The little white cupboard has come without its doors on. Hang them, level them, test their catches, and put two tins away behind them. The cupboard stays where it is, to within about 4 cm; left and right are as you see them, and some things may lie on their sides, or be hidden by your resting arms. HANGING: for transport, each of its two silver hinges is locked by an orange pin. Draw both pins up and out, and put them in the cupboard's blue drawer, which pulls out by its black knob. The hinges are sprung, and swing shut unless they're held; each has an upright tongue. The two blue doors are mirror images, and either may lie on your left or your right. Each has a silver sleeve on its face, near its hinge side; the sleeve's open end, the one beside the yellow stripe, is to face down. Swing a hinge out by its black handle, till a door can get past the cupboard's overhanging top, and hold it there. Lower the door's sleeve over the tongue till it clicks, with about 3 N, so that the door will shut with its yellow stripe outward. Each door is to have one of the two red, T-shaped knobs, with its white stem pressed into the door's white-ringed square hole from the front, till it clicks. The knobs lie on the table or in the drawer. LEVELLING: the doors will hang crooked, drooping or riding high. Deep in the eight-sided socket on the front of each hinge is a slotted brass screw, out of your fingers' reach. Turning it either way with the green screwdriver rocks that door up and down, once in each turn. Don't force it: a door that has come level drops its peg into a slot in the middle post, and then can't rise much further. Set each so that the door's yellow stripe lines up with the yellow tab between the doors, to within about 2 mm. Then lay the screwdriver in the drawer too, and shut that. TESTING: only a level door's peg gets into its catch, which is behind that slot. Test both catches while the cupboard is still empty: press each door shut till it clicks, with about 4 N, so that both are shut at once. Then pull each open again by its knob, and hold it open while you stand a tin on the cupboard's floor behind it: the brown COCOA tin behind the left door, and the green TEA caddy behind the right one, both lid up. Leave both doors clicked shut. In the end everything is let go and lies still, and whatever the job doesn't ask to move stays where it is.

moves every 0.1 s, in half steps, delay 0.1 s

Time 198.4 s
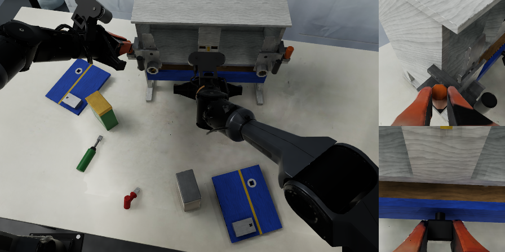C562 R515651363501564577600501498024 L467621372559559556568501427014

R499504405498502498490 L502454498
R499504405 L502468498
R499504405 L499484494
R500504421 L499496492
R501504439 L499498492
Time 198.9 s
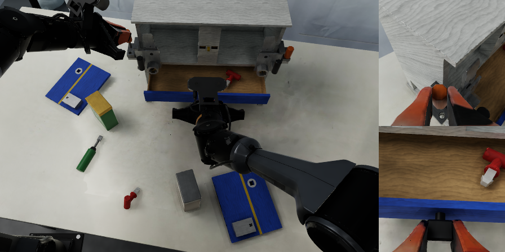C562 R515651346501565576600501498024 L468616373559557557569501428014

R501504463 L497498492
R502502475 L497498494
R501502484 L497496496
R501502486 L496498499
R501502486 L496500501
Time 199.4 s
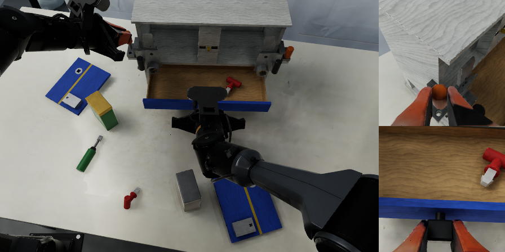C562 R515651343501565576600501498024 L468615372560558556568501427014

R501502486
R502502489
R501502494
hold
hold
